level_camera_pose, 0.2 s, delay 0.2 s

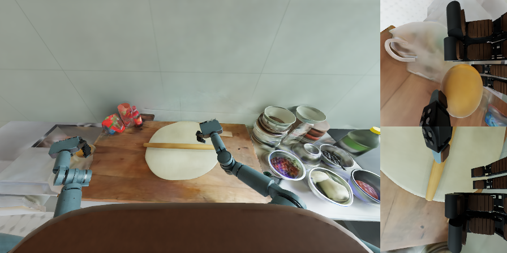R 98 620 531, 13 99 -4, -24 -1 -97, 69, tips -74 -66 114, -89 -143 119, -69 -160 116, -14 -82 62, 5 -92 53. L -617 638 425, 3 99 -12, -82 9 57, 74, tips -71 67 111, -91 158 115, -63 161 113, -12 82 61, 8 91 52. Base. Camera 717, 0 71 71, 100 0 0
R524655383513599496476499403069t500500500i500500500m500500500r500500500l500500500 L346660356503599488418509557074t500500500i500500500m500500500r500500500l500500500 B500500500

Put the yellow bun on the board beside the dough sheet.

R524655383513599496476499403072 L348659357503599489420509559069m500501500
